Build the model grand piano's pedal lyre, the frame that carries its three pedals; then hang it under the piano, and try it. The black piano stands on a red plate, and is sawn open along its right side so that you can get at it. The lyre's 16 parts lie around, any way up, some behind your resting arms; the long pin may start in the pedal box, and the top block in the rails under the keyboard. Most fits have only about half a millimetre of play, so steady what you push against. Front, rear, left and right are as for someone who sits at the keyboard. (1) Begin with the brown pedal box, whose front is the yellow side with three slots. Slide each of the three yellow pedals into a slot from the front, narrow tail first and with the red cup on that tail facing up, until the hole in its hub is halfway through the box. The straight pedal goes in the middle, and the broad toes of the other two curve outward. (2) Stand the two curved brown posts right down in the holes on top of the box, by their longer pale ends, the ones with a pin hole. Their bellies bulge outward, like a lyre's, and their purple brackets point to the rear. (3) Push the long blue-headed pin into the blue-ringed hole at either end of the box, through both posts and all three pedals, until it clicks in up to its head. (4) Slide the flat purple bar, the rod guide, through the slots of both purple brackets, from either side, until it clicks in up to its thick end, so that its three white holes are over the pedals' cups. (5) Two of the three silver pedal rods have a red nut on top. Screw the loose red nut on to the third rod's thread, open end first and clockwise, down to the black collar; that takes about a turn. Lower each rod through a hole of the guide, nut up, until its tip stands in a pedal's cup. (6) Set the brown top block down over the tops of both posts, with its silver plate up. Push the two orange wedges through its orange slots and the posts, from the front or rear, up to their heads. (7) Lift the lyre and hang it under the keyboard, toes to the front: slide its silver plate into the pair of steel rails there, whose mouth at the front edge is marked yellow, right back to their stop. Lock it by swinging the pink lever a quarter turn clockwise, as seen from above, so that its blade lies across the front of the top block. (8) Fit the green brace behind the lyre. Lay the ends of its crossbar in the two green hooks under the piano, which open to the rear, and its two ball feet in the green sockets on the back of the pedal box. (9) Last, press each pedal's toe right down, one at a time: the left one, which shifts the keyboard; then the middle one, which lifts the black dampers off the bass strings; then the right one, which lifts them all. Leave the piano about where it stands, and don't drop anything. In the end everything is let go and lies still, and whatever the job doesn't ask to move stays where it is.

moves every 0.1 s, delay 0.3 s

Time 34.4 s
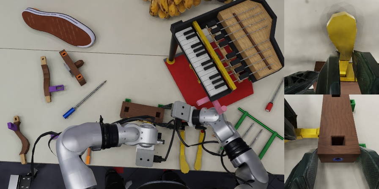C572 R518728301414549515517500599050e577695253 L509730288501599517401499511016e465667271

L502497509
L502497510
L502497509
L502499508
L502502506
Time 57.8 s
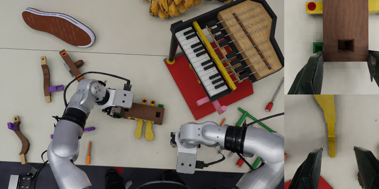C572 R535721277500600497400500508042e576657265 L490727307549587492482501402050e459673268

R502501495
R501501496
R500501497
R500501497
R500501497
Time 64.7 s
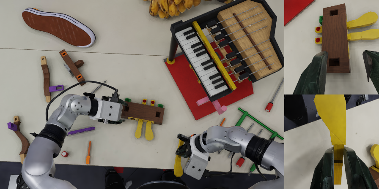C572 R532724270452586484416460536012e587662255 L494715300578563504483527405043e445671256

R491486503494511520490 L523481475514506479500
R491485504494511520490 L522480472514505479500
R492483505494511519490 L521480470514505479500
R491482507494511519490 L520481467514505479500
R492482507494511520490 L520481466514506479500
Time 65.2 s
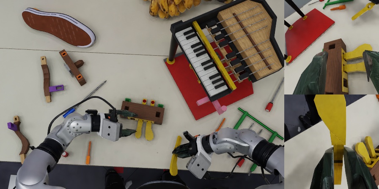C572 R528720270427567487438443554012e589664251 L503709289594532509491549413043e441676249

R492483507494510518490e503510495 L519482465513506481500
R493484506495508516490 L516484468511505483500
R494484508497507513490 L513486473509505486500
R495486507499505509490 L510489480507504490500
R495486506497506511490 L506492488504503495500
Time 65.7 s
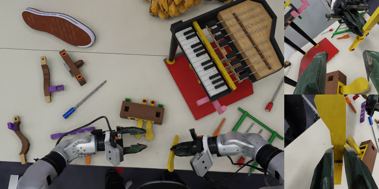C572 R526715272411546493462437568012e590667249 L510704276600504508504564423043e439681245

R495485506496507513490 L503494493502502497500
R495486506496507513490 L502495495
R496486507497506511490 L502496496
R496487506498505510490 L502497496
R497487507498506510490 L502497496
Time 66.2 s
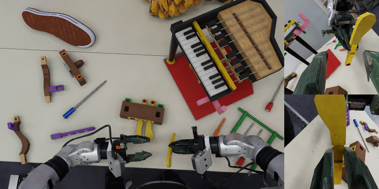C572 R524711274406534499476435572012e591669248 L512702272600496506507568427043e439684243

R497488506497505509490 L502497496
R497488506497505509490 L501498497
R498491505498504506490
R499494503499502504490
R499495502
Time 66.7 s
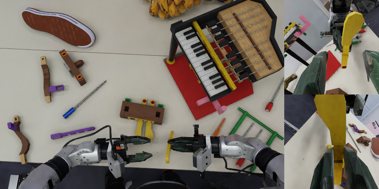C572 R523707276403522505489436576012e591671248 L512701272600495505507568427043e440684243

R500496502
R500496502
R500496502
R500497501
hold
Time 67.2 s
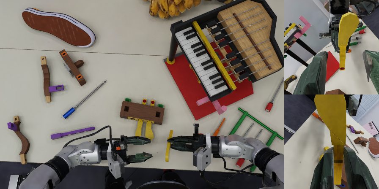C572 R522706276402519506493436577012e590671248 L512701271600494505507568427043e439684243

hold
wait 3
L510500501
L517500502
L520500502
L517501502499500501500
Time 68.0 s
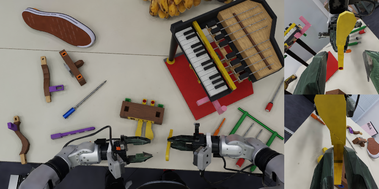C572 R522706277402517507494436577012e591672248 L513701271600494505507568427043e440684243

L511501501
L509501501
L508501501
L509500501
L509500501
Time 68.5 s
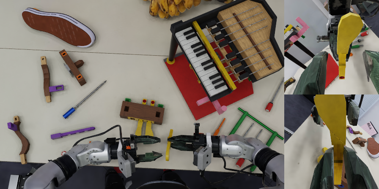C572 R522706277402517507494436577012e591672248 L519701272600494505507568427043e442686245

L509500501
L509500500
L506500500
L503500499
L501500499500500500460
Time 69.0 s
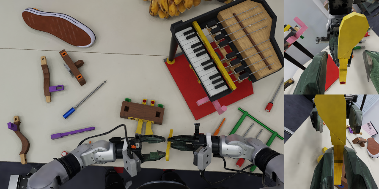C572 R522706277402517507494436577012e591672248 L523701273600494505507567426043e443688247

L501500499500500500460
L501500500500500500471
L501500500500500500484
L501500500500500500484
L501500500500500500484
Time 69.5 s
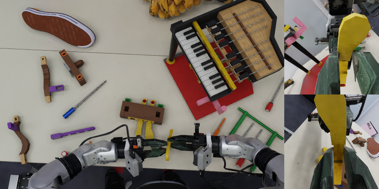C572 R522706277402517507494436577012e591672248 L524701272600494505508567426017e443688247

hold
hold
hold
hold
R499500500500500500516
R499500500500500500516
R499500500500500500512
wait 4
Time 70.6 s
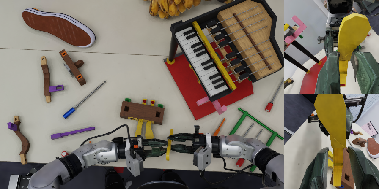C572 R522705276402517507494437577026e591671248 L524701273600495506508567426017e444688247

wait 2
R511498499 L495504500504503507490
R522497499 L490507500508506513490
R529497499 L486510499510508517490
R530497499 L486512498510508517490
R518505506493503499500 L485513498510507518490
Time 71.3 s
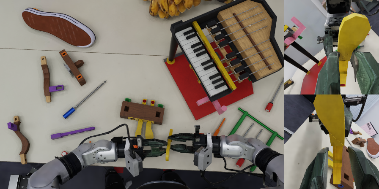C572 R525705276402517507494436577026e591671248 L523701273600501502500571430017e443686247

R506514515486506498500 L485512499510507518490
R498520522482509497540 L484511499510507518490
R498523525480510496540 L484511499510508518490
R499523525480510496535 L483511499510508518490
R498523525480510497516 L484511499510508518490
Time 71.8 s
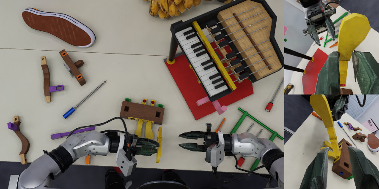C572 R530707280402518508497446584040e590671249 L516706272596528492472578444017e440678248

R499523525480510496506 L483511500510507519490
R499523526480510496500 L483510500510507519490
R499522526481509496500 L482510501510506519490
R499522526481509496500 L482511501510506518490
R499521526481509496500 L482511502510506518490
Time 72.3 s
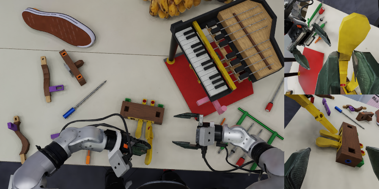C572 R527715289404524513505470595074e587675254 L510709271584552487447576462017e440673249

R500521526481510496500 L482511502510507518490
R502514518488507497500e493509504 L482511502511507518490
R504505511495504498500 L482511502511506519490
R504500506 L483512503511506519490
R503500503 L484512503511506519490
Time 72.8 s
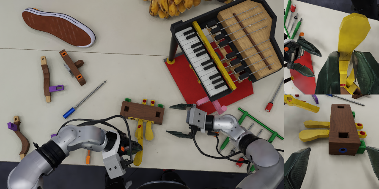C572 R525724298407533516516498599074e581679259 L503713271566574489425564482017e439668249

R503500502 L485514503511506519490
R502501501 L486514502511506518490
R502501501 L487515503511506518490
L488515503511506518490e504510506
L490517503511507519490e505513509
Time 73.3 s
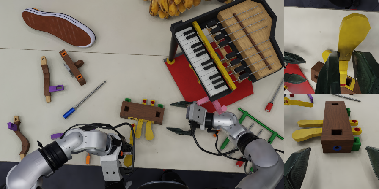C572 R525725300407534517518501598074e581680259 L496718271542591497409542502017e440667250

L491517504512506518490
L493516506512505517490
L494516504510504514490
L495514503507503511490
L495511503505501509490
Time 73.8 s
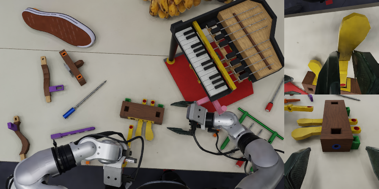C572 R526725301408534517518500598074e581680259 L492725271515598510403513520017e442671253

L497507505503500506490
L498504507502499503490
L498502510
L499501511
L499501508
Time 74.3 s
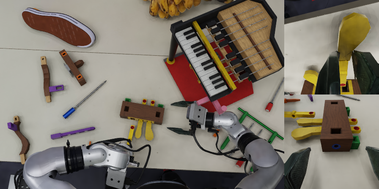C572 R526725301408534517518500598074e581680259 L492729272506598517403502525017e445674256

L499501504
hold
hold
hold
R492503501
